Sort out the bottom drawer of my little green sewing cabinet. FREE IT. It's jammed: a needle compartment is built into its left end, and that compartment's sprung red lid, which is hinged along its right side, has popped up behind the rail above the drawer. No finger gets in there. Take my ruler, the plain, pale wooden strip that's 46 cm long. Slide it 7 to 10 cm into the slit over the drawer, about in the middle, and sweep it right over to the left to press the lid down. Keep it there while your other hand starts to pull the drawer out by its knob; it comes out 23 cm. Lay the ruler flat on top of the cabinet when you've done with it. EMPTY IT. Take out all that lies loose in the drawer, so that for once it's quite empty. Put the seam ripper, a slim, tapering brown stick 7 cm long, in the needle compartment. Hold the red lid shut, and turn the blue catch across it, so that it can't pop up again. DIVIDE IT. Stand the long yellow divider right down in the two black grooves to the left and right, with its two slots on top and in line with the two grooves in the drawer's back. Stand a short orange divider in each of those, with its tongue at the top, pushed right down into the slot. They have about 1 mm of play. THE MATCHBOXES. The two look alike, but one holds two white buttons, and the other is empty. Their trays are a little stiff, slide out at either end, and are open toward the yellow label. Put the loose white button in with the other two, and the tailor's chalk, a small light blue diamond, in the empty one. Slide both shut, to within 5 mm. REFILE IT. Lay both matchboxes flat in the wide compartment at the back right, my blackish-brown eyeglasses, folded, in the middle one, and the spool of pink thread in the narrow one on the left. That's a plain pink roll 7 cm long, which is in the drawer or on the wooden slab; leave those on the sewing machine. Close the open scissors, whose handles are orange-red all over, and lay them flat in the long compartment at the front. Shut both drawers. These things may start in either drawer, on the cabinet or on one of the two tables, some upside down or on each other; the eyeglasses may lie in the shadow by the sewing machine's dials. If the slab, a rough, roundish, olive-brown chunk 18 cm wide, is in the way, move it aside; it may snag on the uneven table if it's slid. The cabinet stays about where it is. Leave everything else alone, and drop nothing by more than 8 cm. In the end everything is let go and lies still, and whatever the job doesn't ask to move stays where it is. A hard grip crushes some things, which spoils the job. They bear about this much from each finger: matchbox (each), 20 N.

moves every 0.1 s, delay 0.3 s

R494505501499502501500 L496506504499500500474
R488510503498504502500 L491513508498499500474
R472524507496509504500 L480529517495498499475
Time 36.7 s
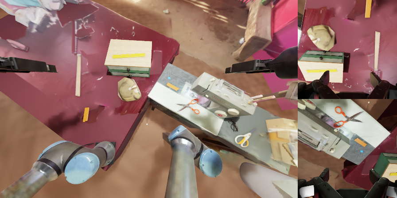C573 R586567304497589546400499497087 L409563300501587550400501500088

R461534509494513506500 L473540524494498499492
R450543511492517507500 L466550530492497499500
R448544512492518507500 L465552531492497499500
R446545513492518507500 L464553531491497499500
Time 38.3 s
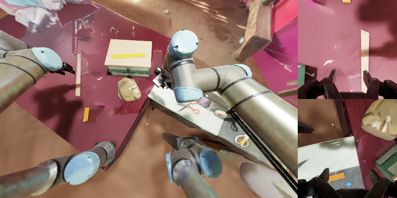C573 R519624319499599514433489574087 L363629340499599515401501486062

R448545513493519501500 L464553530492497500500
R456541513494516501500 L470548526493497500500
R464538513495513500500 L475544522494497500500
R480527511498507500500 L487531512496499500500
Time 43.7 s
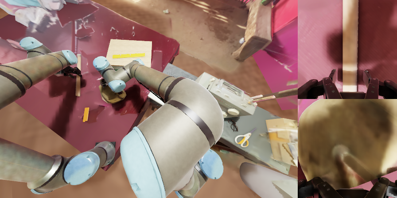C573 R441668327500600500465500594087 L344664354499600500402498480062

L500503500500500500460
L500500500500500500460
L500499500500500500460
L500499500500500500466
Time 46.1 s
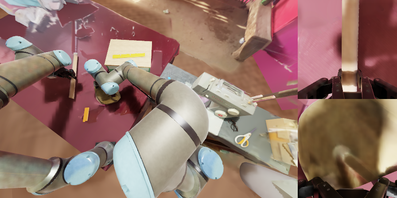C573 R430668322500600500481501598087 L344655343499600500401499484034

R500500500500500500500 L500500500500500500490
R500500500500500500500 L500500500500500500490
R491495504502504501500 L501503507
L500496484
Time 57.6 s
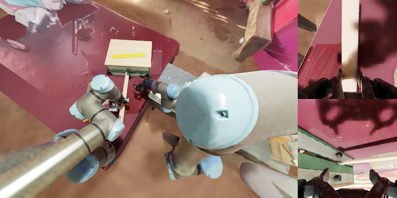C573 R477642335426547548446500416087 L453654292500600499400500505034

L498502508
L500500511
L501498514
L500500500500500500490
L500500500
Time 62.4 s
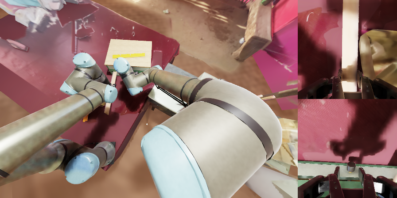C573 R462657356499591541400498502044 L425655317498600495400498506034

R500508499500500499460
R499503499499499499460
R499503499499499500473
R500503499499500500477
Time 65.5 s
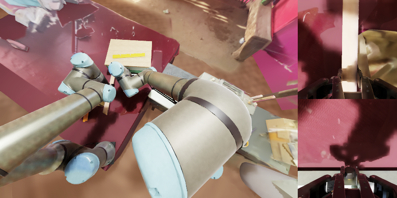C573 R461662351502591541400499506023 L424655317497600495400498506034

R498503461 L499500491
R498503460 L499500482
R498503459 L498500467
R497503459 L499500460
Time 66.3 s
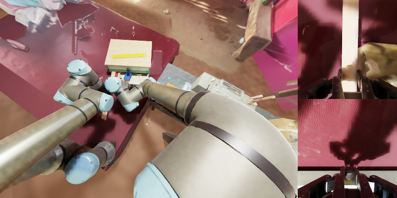C573 R460662328502591541400500506023 L423655303497600495400498506034

R497503460 L495484466
R497503461 L492469477
R498502468 L492467490
R498502475 L495476495
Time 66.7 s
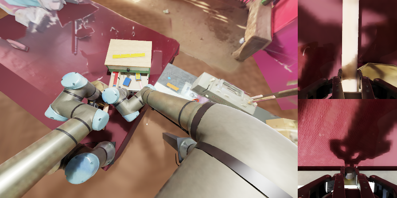C573 R459662314502591541400500506023 L422654288497600495400498506034

R498501481 L498489499
R498502481 L499495500
R498501482
R498502483
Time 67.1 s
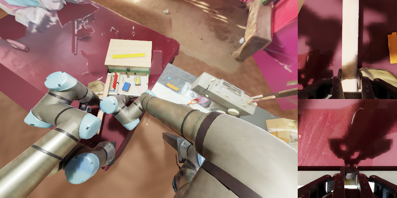C573 R459662304502591541400500506023 L420644285497600495400498506034

R499501490500500500527
R499501494500500500527
R499501498500500500527
R499500499500499500518
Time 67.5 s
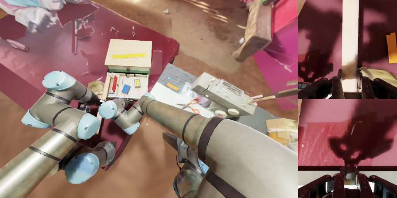C573 R459662299502591540400500506023 L420644285497600495400498506034

R499500499500499500505
hold
hold
hold
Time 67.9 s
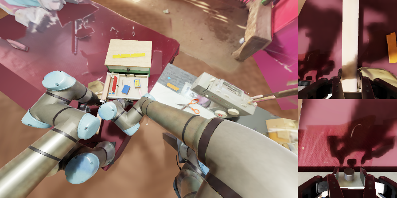C573 R458662299502591541400500505049 L420644285497600495400498506034

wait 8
R500496500 L500490500
R500492500 L500481500
R505481505499500500500 L502458506500502500490
R510473510497500500500 L503445511500503500490
R527466526493501500512 L509449535501511499490
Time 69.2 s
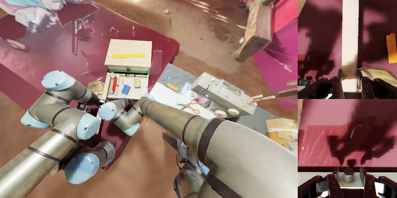C573 R458661298502591540400500505049 L420641285497600495400498506034

R540466538490501500512 L514465554501518499490
R550467547488501501512 L518485570500523499490
R550469547488500501500 L518492571500524500490
R551470547488500501500 L518499572500524500490
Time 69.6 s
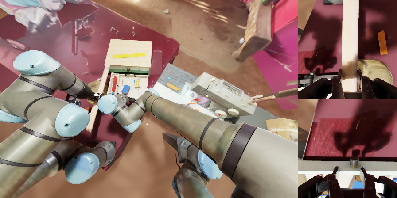C573 R467651306503594533400501506060 L422624295498600496402498518034

R551470548488500501500 L519499572501524500490
R552471548488500501500 L519500573501524500490
R551471548488500501500 L518501572500524500490
R546474543489500500500 L518500573500524500490
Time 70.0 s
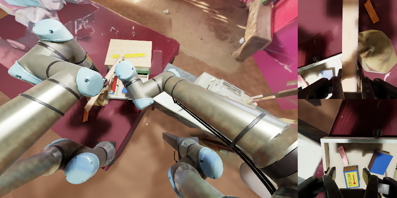C573 R485640323501598518400500506061 L429622321497600497412499547034

R541477538490500500500 L518500572500524500490
R529485526493500500500 L518501572500524500490
R520490518495501500500 L518501572500524500490
R508497507 L518501573500524500490
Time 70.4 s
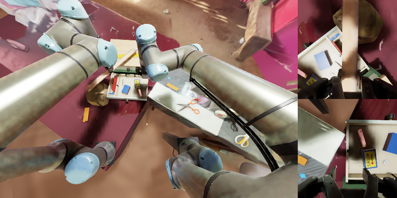C573 R502630338501600504400501505061 L436622348496600498430498571034

R504499503 L518501572500524500490
L518501572500525501490
L518501571500524501490
L519501572500524501490
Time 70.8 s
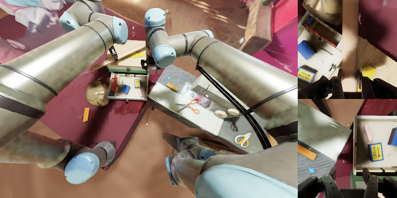C573 R507627343501600500400501506061 L443623375496600500455498589034

L519502572500524501490
L517504567500523501490
L515507561500521501490
L510513541499514500490
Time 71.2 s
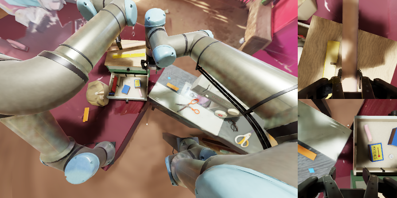C573 R507628343501600500400501506061 L450622401495600501485498599034

L506517525500508500490
L502519507
L501514504
L500509500499500500515
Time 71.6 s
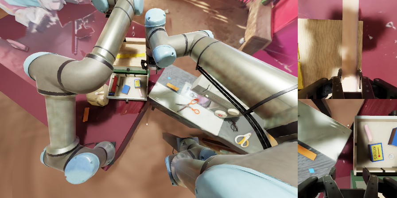C573 R507628343501600500400501506061 L454626418495600502505498600034

L501501500500500500515
L501500500500500500515
L500501500500500500511
hold
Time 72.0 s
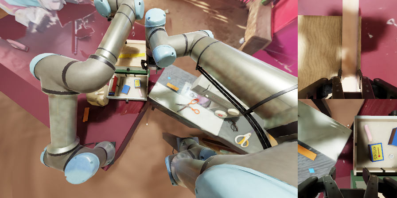C573 R507628343501600500400501506061 L455630419495600502505498600037

hold
hold
hold
hold
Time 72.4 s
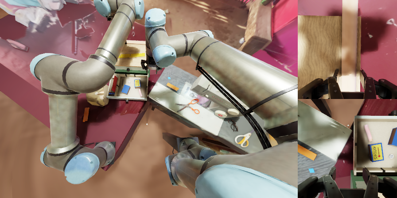C573 R507628343501600500400501506061 L454630419495600502505498600048

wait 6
R506500499500500504468 L500496500
R513499498500499508468 L500492500
R528496494501499517469 L500484500
R538493492502500523485 L500480500
R546492490502501527500 L505475484500508500514
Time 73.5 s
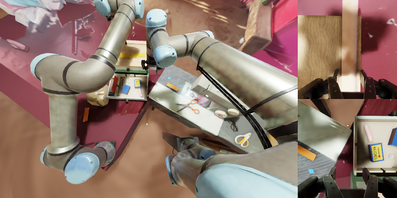C573 R508628343498600499400498506053 L455629419495600502505498600048

R546492491502500527500 L510474467499516500514
R546492490502500528500 L516483445499527500513
R547492490502500528500 L519494437499531499500
R543492491502500526500 L521507429498534499500
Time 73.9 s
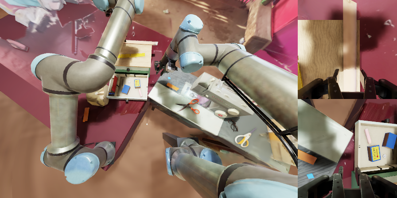C573 R524626339466594501406466506030 L456622413495600502514499599061

R540493492502500523500 L521509430498534499500
R528495494502500516500 L521511430499534499500
R520497496501500511500 L520512430499534499500
R508499498500500505500 L520511431500534499500
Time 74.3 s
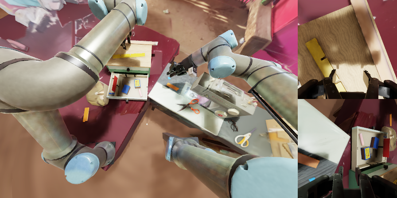C573 R540624336437577503423437505030 L463623389496600501553501585062

R504499499 L520512431499534499500
L520513431500534499500
L520516432499533499500
L518528439500530499500
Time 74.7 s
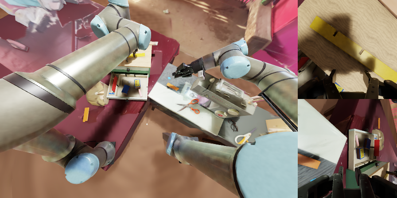C573 R545623334429571503430429504030 L470628364498600501584501555062

L517539445499527499500
L510548468500516499500
L504550485500507499500
L500539500
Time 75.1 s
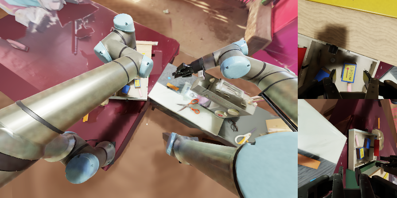C573 R545623334429571503430429504030 L477638341499600500598501519062

L499528499
L500511500
L499505499
hold
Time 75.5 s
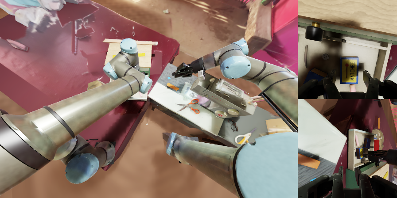C573 R545623334429571503429429504030 L478652337500600500599500513062

hold
L500505498
L501511497
L501515498
L501514499
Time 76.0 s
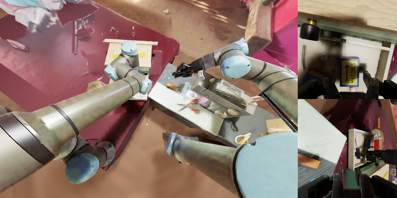C573 R545623334429571503429429504030 L478654337500600500599500513062

L500508500500500501486
L500504500500500501486
L500501500500500500486
hold
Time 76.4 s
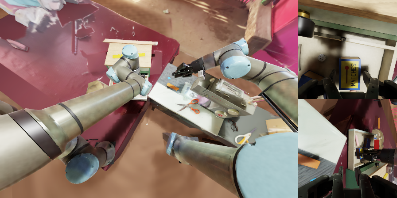C573 R545623334429571503429429504030 L478659336500600500599500513062

hold
hold
hold
hold
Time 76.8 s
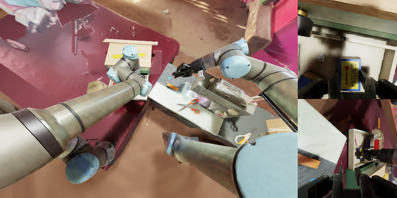C573 R545623334429571503429429504030 L478659336500600500599500513048

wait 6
L500497500
L500495500
L500495500
L501496501
L501497501
L501497501
L501497501
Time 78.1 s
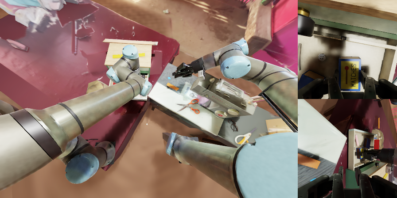C573 R545623334429571503429429504030 L478658336500600500599500513048

L501498501
L501498501
hold
hold
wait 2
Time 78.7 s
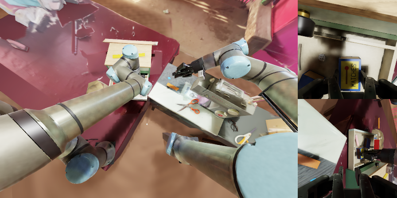C573 R545623334429571503429429504030 L478658336500600500599500513048

R491499501 L500497500
R483498501 L500493500
R462496502 L498484500500498499500
R448495502 L496478500500495497500
R434493502 L486473502498481489500
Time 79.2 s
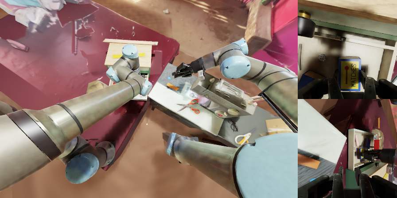C573 R543623335429571503429429504030 L478657336500600500599500513048

R432492502 L477471503496468482500
R430492502 L469471503492458477500
R431493503 L468473502489457477500
R431493504 L467475503485457477500
